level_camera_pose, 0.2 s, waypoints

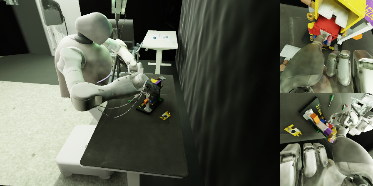R 64 616 973, -18 82 55, -95 -29 13, 94, tips -67 -41 197, -70 -153 196, -28 -79 96, -7 -84 89, 10 -90 78. L 40 697 1135, 76 38 -52, -64 32 -70, 41, tips -46 69 196, -45 119 196, -25 77 97, -6 79 93, 13 85 83. Camera 816, 0 53 85, 100 0 0
R516654493482582555405471513094t500500500i500500500m500500500r500500500l500500500 L510674534576538448436532430041t500500500i500500500m500500500r500500500l500500500

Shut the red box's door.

R516654493482582555405471513095t500499500 L505668537576538448436532430044t500501500i500499500
